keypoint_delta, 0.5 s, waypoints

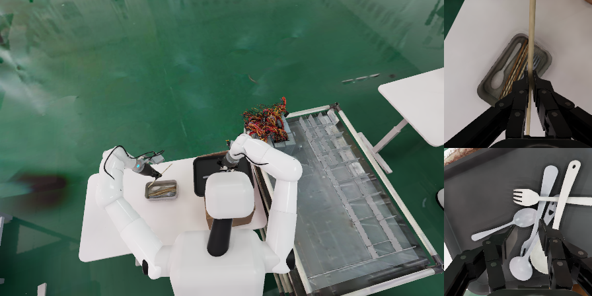R 1 1197 611, -17 95 25, 95 23 -22, 26. L -394 1299 610, 22 95 22, 67 2 -75, 4. Camera 1581, -1 85 52, 100 2 0

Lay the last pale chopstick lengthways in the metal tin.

R517516496524508496523500489 L491674497423509509445500509
